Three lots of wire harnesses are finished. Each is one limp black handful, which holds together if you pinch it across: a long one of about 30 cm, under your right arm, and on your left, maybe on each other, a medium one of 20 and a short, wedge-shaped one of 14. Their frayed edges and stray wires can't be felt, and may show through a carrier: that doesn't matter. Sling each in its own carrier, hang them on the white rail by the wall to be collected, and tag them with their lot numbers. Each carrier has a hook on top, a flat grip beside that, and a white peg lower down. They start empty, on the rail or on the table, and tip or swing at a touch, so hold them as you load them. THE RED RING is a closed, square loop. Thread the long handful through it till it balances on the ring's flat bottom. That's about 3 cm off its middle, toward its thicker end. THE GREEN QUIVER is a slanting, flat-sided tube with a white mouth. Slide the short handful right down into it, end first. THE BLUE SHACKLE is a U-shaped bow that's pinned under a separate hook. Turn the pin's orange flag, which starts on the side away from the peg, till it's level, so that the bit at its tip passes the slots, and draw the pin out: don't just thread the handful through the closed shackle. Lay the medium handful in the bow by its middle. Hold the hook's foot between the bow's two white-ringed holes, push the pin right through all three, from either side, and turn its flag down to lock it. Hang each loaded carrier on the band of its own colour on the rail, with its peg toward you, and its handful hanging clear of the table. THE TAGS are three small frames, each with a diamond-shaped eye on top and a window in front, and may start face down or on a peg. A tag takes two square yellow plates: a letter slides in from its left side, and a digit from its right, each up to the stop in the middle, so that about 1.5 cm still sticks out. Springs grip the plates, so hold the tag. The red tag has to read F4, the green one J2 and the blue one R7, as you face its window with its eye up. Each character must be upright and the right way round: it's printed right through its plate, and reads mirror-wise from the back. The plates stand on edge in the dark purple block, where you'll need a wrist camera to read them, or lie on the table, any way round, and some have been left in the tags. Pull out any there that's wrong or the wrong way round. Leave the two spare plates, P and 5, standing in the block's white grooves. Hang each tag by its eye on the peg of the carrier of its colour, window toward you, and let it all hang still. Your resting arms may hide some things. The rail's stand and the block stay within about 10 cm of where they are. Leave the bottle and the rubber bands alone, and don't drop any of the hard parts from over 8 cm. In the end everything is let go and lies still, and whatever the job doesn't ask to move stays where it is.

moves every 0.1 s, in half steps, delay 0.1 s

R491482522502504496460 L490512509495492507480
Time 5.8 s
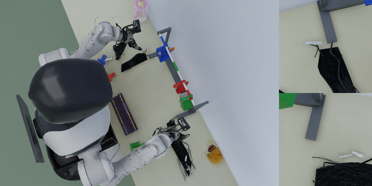C575 R563780273569556545554502416121e458777211 L503777409579560511515499401121e394770358

R483466545503508493460 L479524515490484513480
R479460556506506492463 L480524516488484512487
R479460556506508492482 L480522516488482512500
R478458558506508492493 L477526519488480514500
R479460556507506494500 L480524516490484513500e493492523
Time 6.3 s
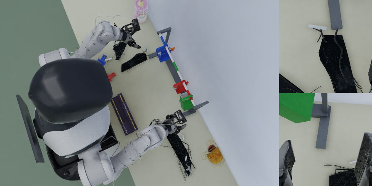C575 R559773283576551540547501411071e457778218 L498783413570570516529493404101e396770359

R479460554505506493500 L480524518490484513500e487488531
R478456558506508492500 L475530518489482517500
R477460555506506492500 L479528515488484514500
R479460556505506493500 L482524516488484512500
R478460558505508493500 L477526519488482514500e489484537
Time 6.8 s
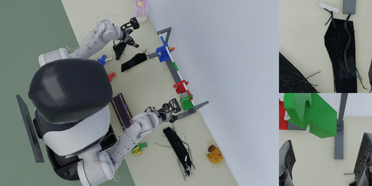C575 R554763295582544536539501408071e457778228 L493789417558580518544488411101e396768363

R479460556506506492500 L480524516490484513500e482478544
R487480531 L472530521490482518500
R495496511 L468540519484478522500
L468538526483474521500e503478545
L470536526483474521500e497470553
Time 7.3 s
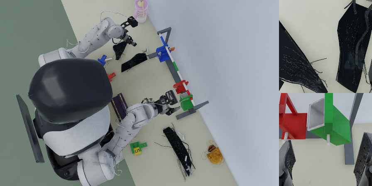C575 R551757303585539534536502407071e457778235 L486797422541589517562486423101e396765371

L464538528484476524500
L468538524483476521500
L468536524484474522500
Re492500510 L465538527486474524500e496446566
Re492498510 L468536526487478521500
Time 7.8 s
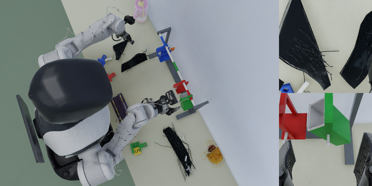C575 R551757303585539534536502407071e457778236 L478806427520598509581489442101e396756384

L470528524489482517500
L479522515488484512500e510468532
L486512514494490508500
L489510511497492507500
L491512507495492507500
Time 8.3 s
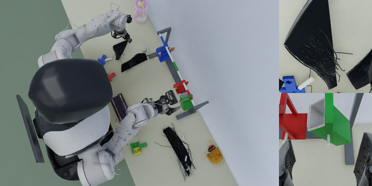C575 R551757303585539534536502407071e456778236 L473812432508600502589494455101e398749392

L490512509495492507500e506474522
L491510507495492507500e503468525
L486508514499494508500
L490510509497494507500
L491510507495492507500
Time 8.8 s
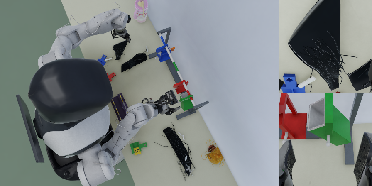C575 R551757303585539534536502407071e456778236 L470815434502600498592498460101e399745396

L497506503497496503500e504484512
Le497484512
L496500505
L499500502
hold
